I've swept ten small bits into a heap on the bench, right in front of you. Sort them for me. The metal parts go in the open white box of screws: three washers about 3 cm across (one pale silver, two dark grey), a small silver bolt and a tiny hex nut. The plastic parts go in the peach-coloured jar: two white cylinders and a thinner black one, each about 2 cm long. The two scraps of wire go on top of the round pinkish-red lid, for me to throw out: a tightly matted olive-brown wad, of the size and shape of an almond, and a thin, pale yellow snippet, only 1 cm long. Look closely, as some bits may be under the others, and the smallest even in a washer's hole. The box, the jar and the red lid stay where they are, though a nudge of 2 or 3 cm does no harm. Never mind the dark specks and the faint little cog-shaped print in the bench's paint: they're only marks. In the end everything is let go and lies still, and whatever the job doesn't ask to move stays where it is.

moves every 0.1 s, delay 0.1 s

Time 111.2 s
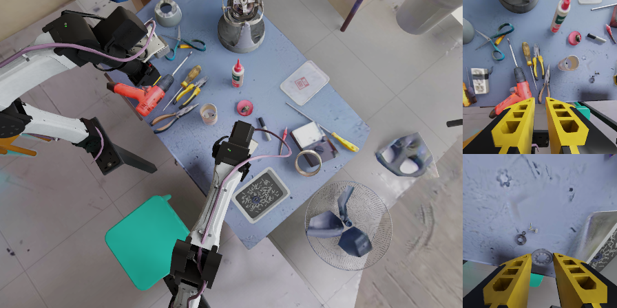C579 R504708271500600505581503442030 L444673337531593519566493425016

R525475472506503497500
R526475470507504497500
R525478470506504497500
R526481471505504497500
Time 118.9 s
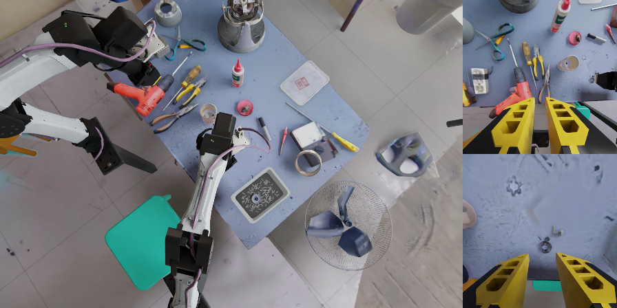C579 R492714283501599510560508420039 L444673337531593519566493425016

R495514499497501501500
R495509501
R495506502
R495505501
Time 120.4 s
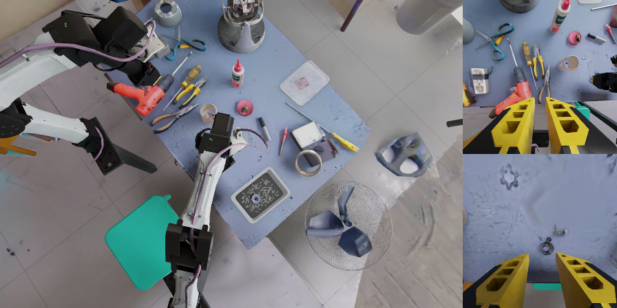C579 R490717283500600508560506420039 L444673337531593519566493425016

R500502500
R500502500
R500502500
R500502500
R500503500
R500502500
R500502500
R500502500
R500502500
R500502500
R500502500
R499506498498500501505
R499509496497500501505
R498511495497500501500
R497511494496500501500
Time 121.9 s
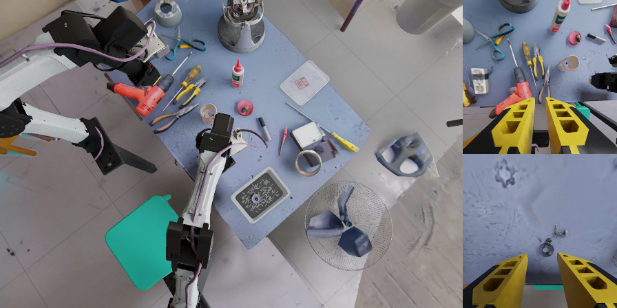C579 R490719282500600505559504420043 L444673337531593519566493425016

R498512494496500501500
R498514495496500501500
R498514495496500501500
R498514495496500501500
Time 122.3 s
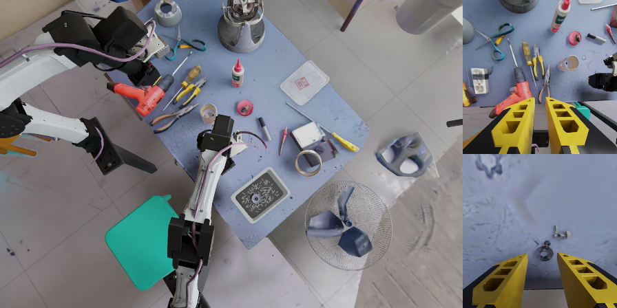C579 R490723281499600502559502419043 L444673337531593519566493425016

R498512496497500501500
R498511496497500501500
R498512496497500501500
R498514495496500501500
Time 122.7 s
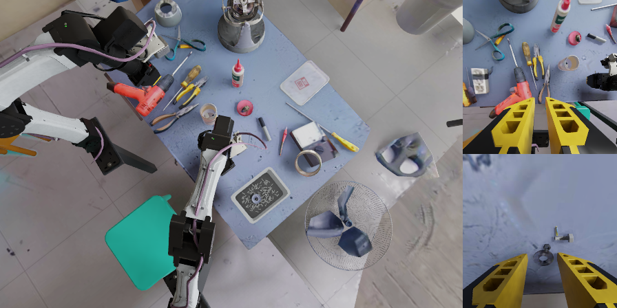C579 R490724281499600501559501419043 L444673337531593519566493425016

R498516495496500501500
R498517494495500501500
R498517494495500501495
R498517494495500501495
R498517494495500501492
R499517493495500501492
R500517492495500501492
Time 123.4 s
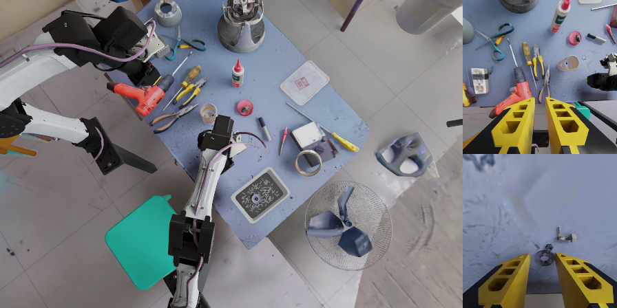C579 R489724281498600501559502419033 L444673337531593519566493425016

R500517492495500501492
R500517492495500501492
R500517492495500501492
R500517492495500501495
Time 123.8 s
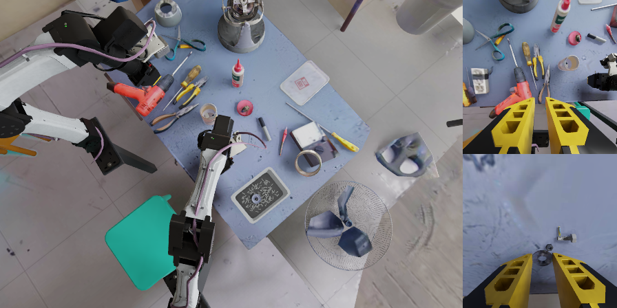C579 R489724281498600501559502419028 L444673337531593519566493425016

R499517492495500501495
R500506492497500500506
R500495492499500500500
R500476493503499499500
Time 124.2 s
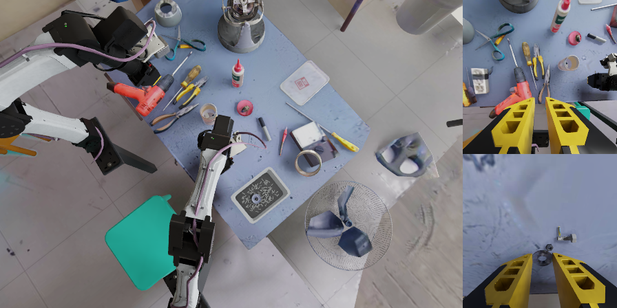C579 R489724281498600502559502419028 L444673337531593519566493425016

R500458493507498498500
R506441489511497497500
R513427489515497496500
R524435483513499496500
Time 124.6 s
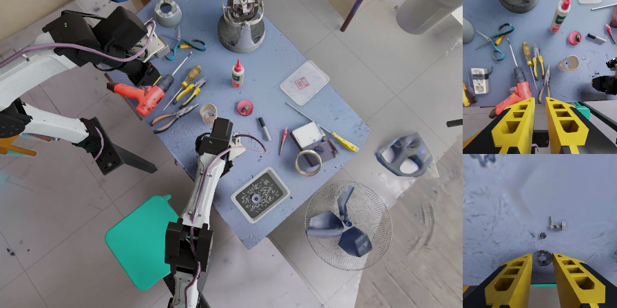C579 R488715277499600506560505420028 L444673337531593519566493425016

R532453478510501496500
R533473475505501497500
R532484471501502498500
R532483473502502498500
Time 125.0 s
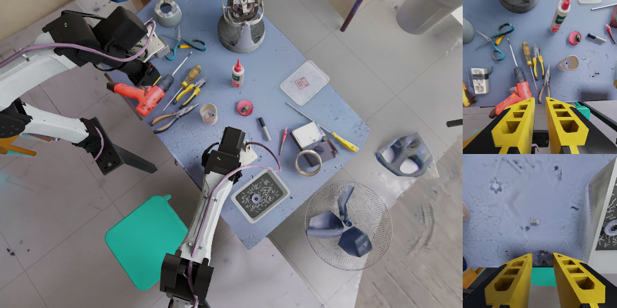C579 R499706269501599510556508417028 L444673337531593519566493425016

R529480475504501497500
R530477474505502497500
R533477474505502496500
R531479476505502496500
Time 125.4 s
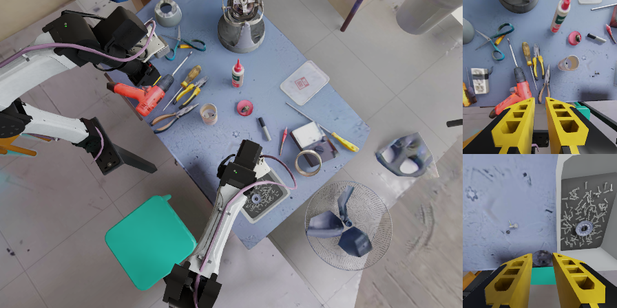C579 R507705260502600510551507414028 L444673337531593519566493425016

R531486475503503497500
R530491474502503498500
R527493477501502498500
R519499483500499499500
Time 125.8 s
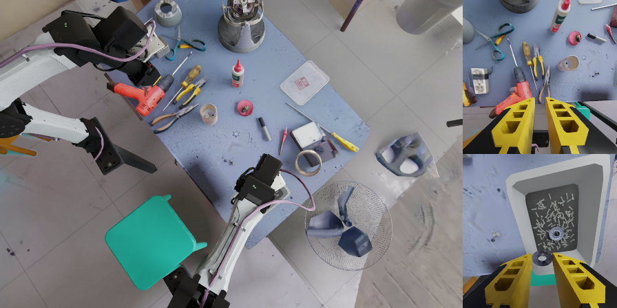C579 R517705252502600508545506411028 L444673337531593519566493425016

R513503490500498499500
R508507494499497500500
R506509496498497500500
R506507496498497500500
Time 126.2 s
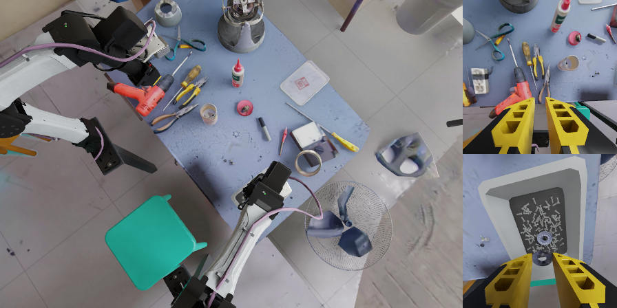C579 R519707249501600507545505411028 L444673337531593519566493425016

R505508497498497501500
R505506497
R505506498498498501500
R504507498
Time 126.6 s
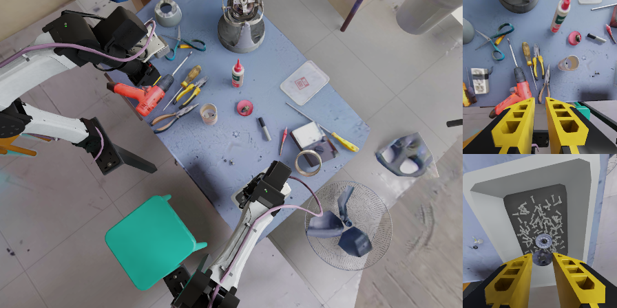C579 R520710249500600504546504411028 L444673337531593519566493425016

R503507499498498501500
R504505500
R504502500
R505499500
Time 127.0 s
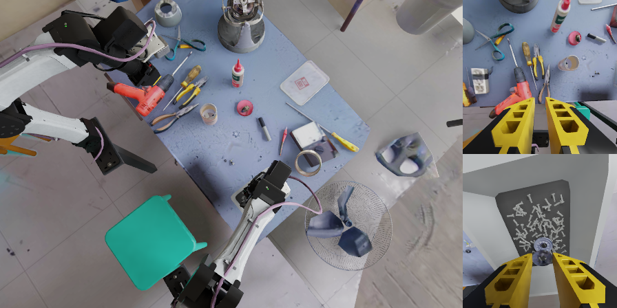C579 R520714249498600502546502411028 L444673337531593519566493425016

R505497499
R504497499
R504497499
R504497499
R504497499
R504497499
R504497499
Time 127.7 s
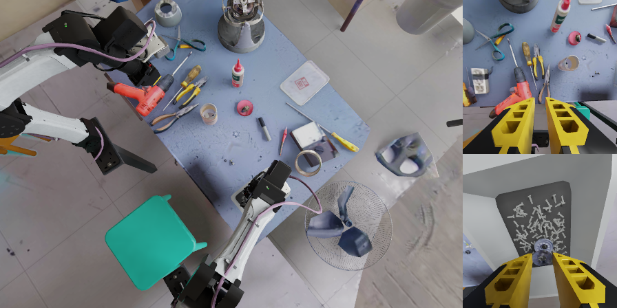C579 R520714249499600502546503411029 L444673337531593519566493425016

R503497499
R503497500
R501497500
R501497501
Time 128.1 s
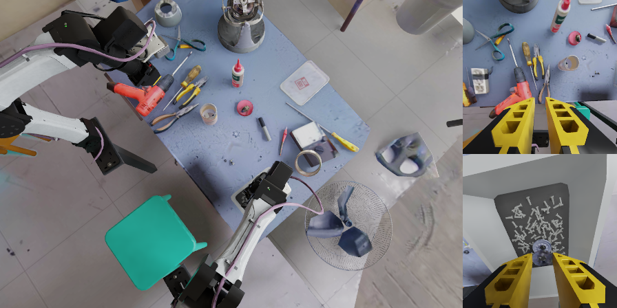C579 R520714248499600502547503412029 L444673337531593519566493425016

R501497501
R501497501
R501497501
R501497501
R501497500
R501497501
R501497501
R501497501
R501497501
R501497500
R501497501
R501497501
R501497501500500500514
R501497501500501500508
R501497500
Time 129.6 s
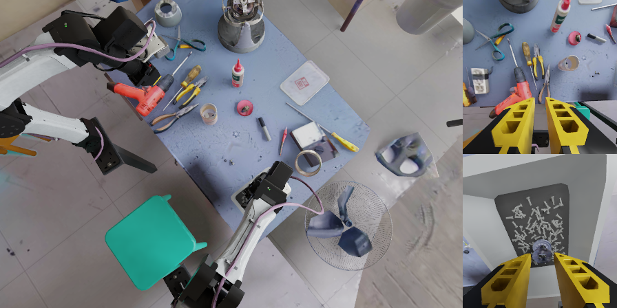C579 R521713249499600503547503412039 L444673337531593519566493425016

hold
hold
hold
hold
R499488500502500498500
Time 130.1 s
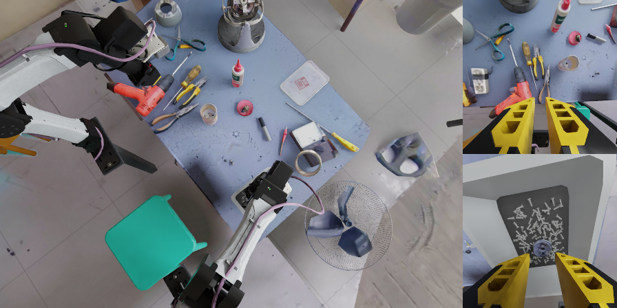C579 R521713249499600502547503412037 L444673337531593519566493425016

R500477501505500496500
R495463511509501494500
R489451521513503492500
R482460532511503494500
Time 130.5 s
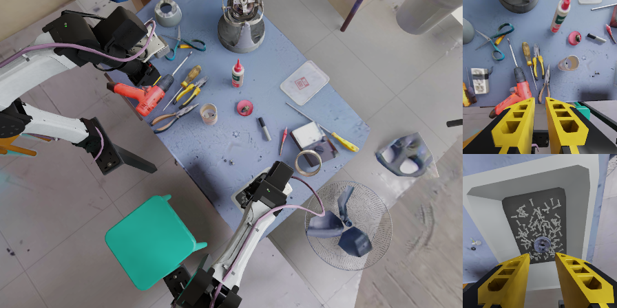C579 R520707250502600507547505412037 L444673337531593519566493425016

R476474539508502496500
R477489536505502499500
R477501534502503501495
R477509534500504502495
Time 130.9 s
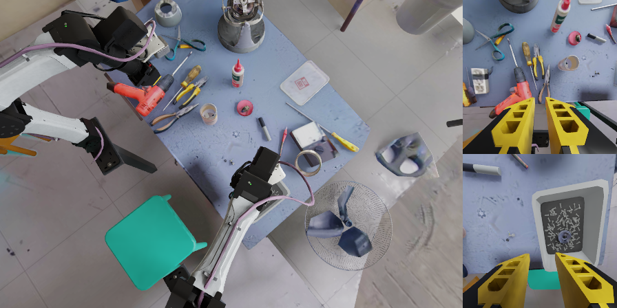C579 R513699262506599516548511413035 L444673337531593519566493425016

R478510533500504502492
R476508534501504501492
R476506535502504501492
R478506534502504501500
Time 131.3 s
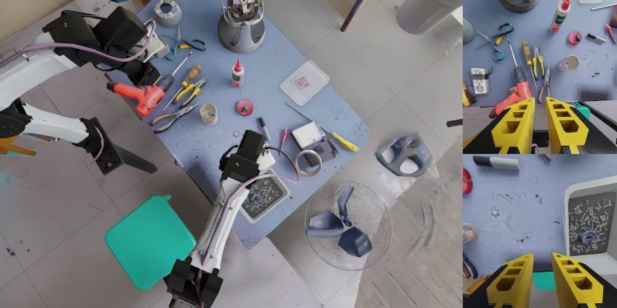C579 R506701274504599517547513413024 L444673337531593519566493425016

R477512533501505501500
R477517531500506502500
R479518526499505502500
R483523516497505502500
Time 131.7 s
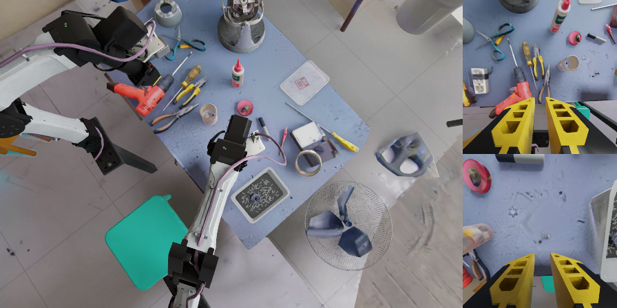C579 R499704284503598518545515412022 L444673337531593519566493425016

R488524507496504502500
R491524501495504502500
R493522501495503501500
R494516501497502501500
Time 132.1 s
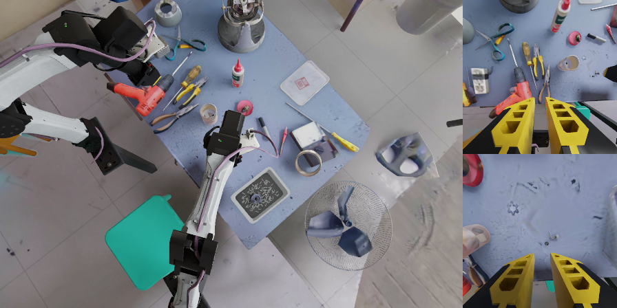C579 R496711285502599513542511410022 L444673337531593519566493425016

R494514501497502501500
R495512500
R495513499497501501500
R495515498496501501500
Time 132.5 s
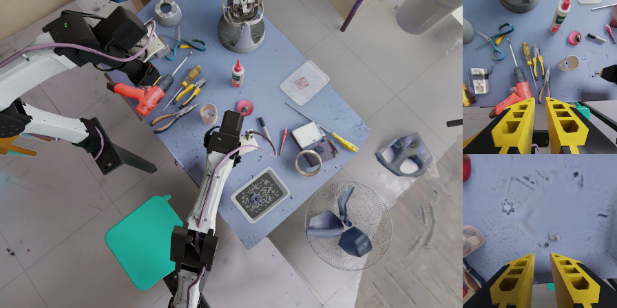C579 R496712285501599512541510410022 L444673337531593519566493425016

R495518497496501501500
R495518498496501501500
R495513499
R495512498
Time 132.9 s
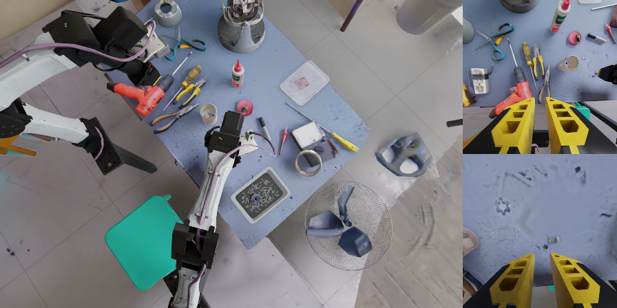C579 R496715285501600510541508409022 L444673337531593519566493425016

R495510499
R496509499
R496509499
R495509499
R495509499
R496509499
R496509499
R495509499
R495509499
R496509499
R495509499
R495509499
R495509499
R496509499
R496509499
R495509499
R495509499
R496509499
R496509499
R496509499
R495509499
R495509499
R496508499
R496508498
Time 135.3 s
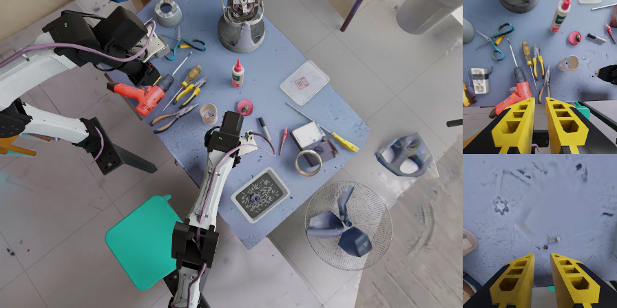C579 R495716285501600509541508409022 L444673337531593519566493425016

R497508498
R497508499
R497508499
R496513497497500500500
R494516496496500501500
R493520494495499501500
R493523493494499501500
R493525492493500501500
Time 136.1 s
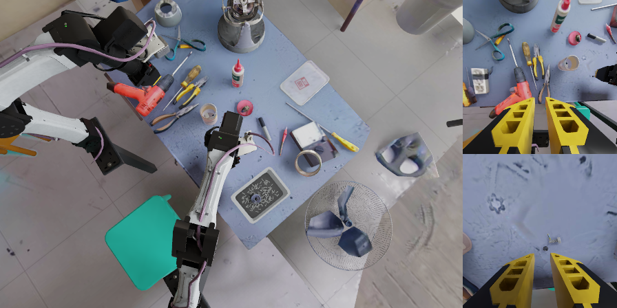C579 R494718284500600506541506409022 L444673337531593519566493425016

R495524493494500501500
R496523494494500501500
R496521494495500501500
R496519494495500501500
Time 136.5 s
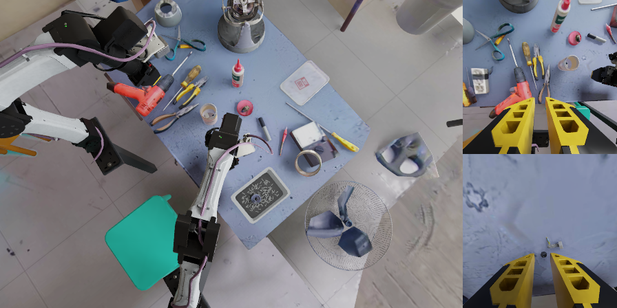C579 R494724283499600502541502409022 L444673337531593519566493425016

R496518495496500501500
R496518495496500501500
R496520494495500501500
R496522493495500501500
R496523493494500501500
R496523493494500501495
R496523493494500501495
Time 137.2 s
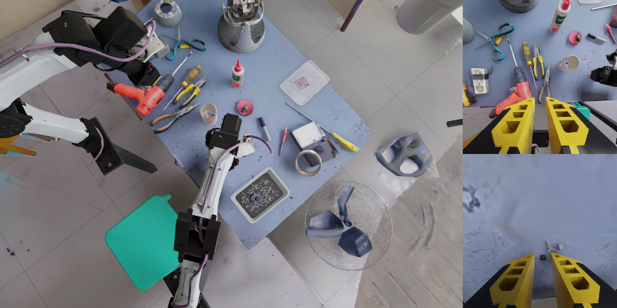C579 R494724283499600502542502409020 L444673337531593519566493425016

R496523492494500501492
R497523491494500501492
R497523491494500501493
R497523491494500501495
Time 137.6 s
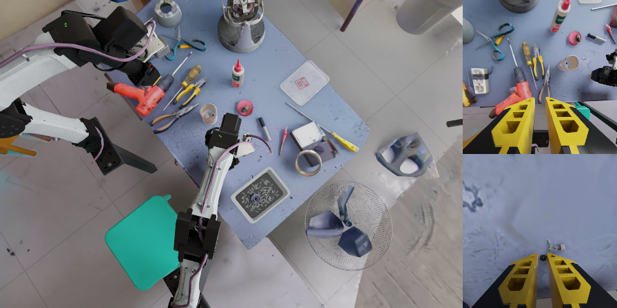C579 R494724283499600502542502409009 L444673337531593519566493425016

R497523491494500501495
R497523491494500501495
R497523491494500501495
R497523491494500501495
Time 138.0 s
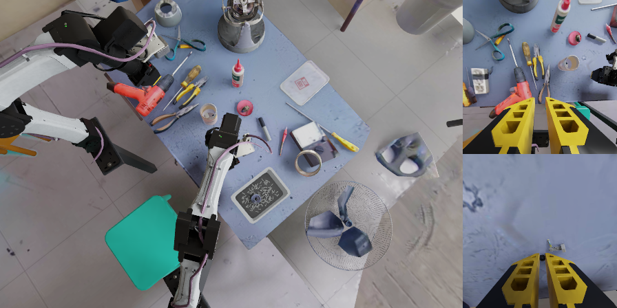C579 R494724283499600502542502409008 L444673337531593519566493425016

R497512491496500500506
R497501491498500500500
R497487491501499499500
R497474492504497499500
R498463493506490498500
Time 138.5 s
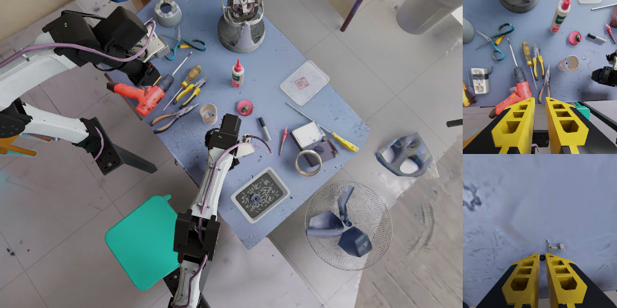C579 R493724281499600501542502409008 L444673337531593519566493425016

R500453498509484497500
R507448494510478495500
R513449487510476495500
R523462478506476495500
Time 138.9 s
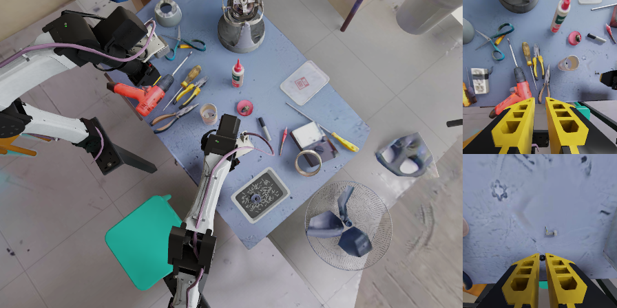C579 R494711280500600510556508418008 L444673337531593519566493425016

R532472474504477495500
R532482474502480495500
R531488473500480495500
R531488474501479495500
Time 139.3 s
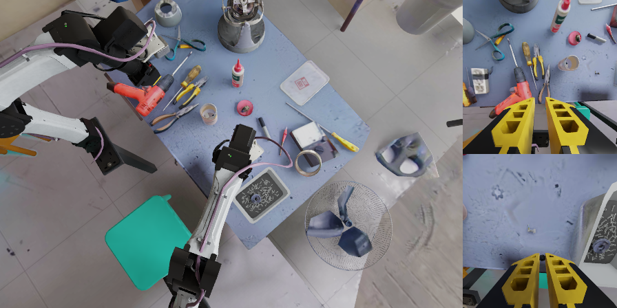C579 R505706271501599510569507428008 L444673337531593519566493425016

R528487477502480495500
R530486476502480495500
R532486475502480495500
R530487476502481495500
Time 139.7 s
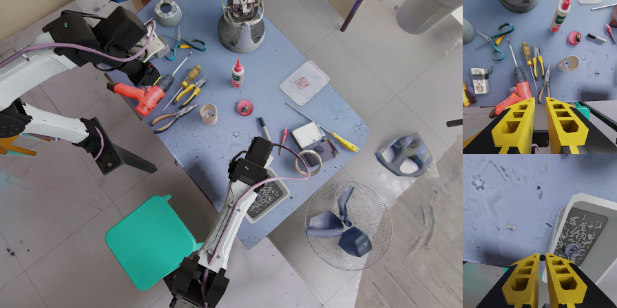C579 R515704263502600510580504440008 L444673337531593519566493425016

R529495476501480496500
R527501477499480496500
R522503482499481497500
R514509488498482499500
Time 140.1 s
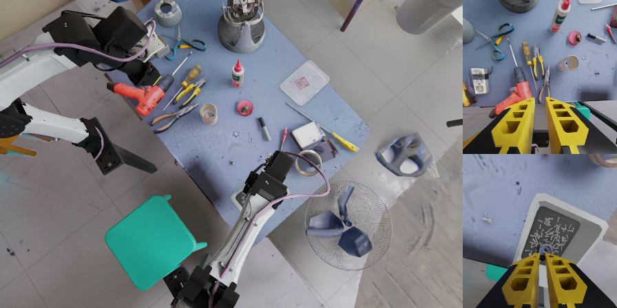C579 R525705254502600508588502452008 L444673337531593519566493425016

R508513494498483500500
R504518496497484501500
R502522496496486502500
R501523496496490503500
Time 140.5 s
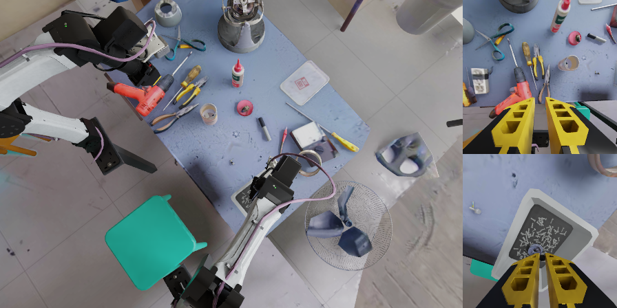C579 R527708253501600506594501466008 L444673337531593519566493425016

R500519497496494502500
R500516498497496502500
R500515498497498502500
R500514498498498502500
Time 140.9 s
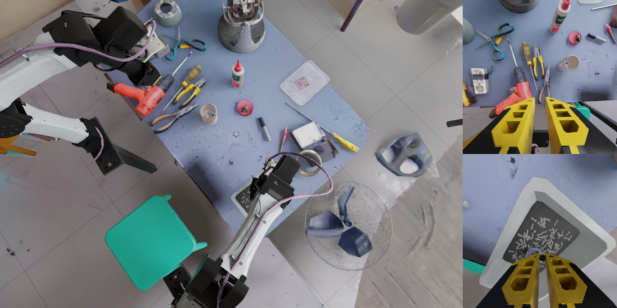C579 R527712252499600503595502470008 L444673337531593519566493425016

R500514499498499502500
R501510499
R500508499
R500505499
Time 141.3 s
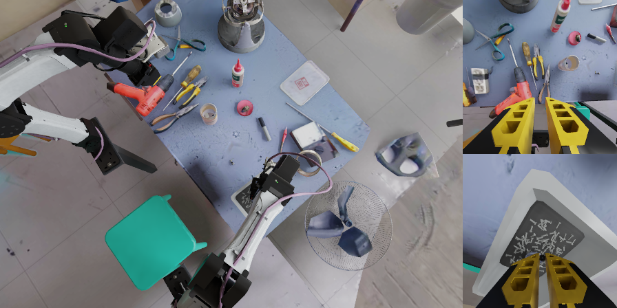C579 R527715253498600501595502470008 L444673337531593519566493425016

R500504500
R500504499
R500504499
R501504499
R500504499
R500504499
R500504499
R500504499
R500504499
R500504499
R500504499
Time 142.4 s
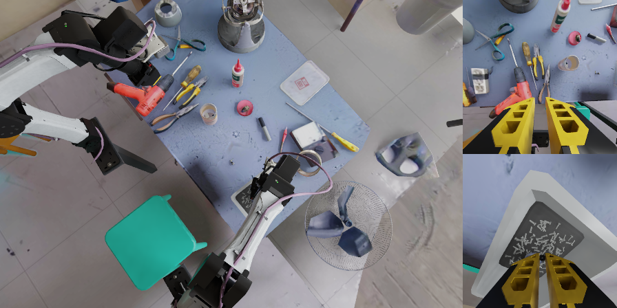C579 R528715253498600502595502470008 L444673337531593519566493425016

R499504499
R499503498
R499503499
R499502499
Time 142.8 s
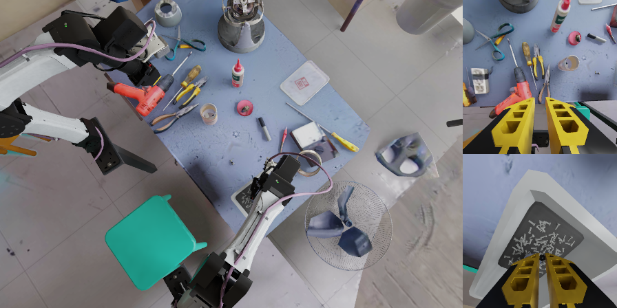C579 R528715253498600501595502470008 L444673337531593519566493425016

R499502499
R499502499
R499502499
R499502499
R499502499
R499502499
R499501499
hold
R499501499500500500514
R499501499500500500508
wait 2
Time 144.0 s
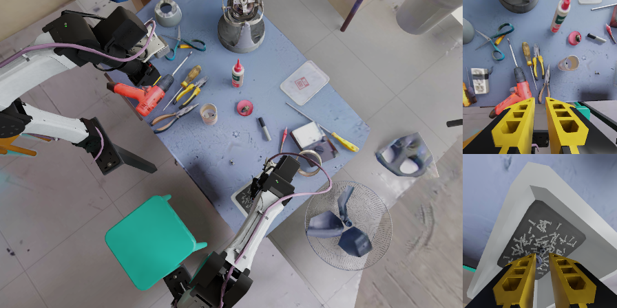C579 R528716252498600501595503470016 L444673337531593519566493425016

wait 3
R501487500502500498500
R501475501505500496500
R497463506508493494500
R493450512511487492500
R488453522510481492500
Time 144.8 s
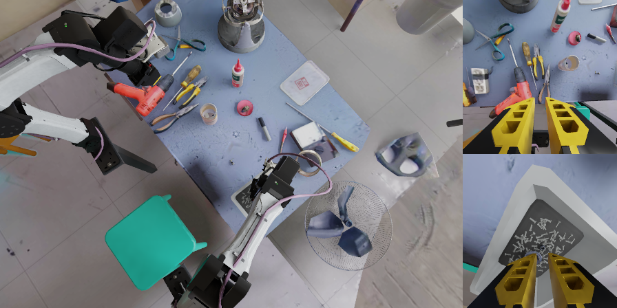C579 R528711253500600505597501474016 L444673337531593519566493425016

R480464530508476493500
R475478536505474495500
R475487537503473496500
R476492537502474496506
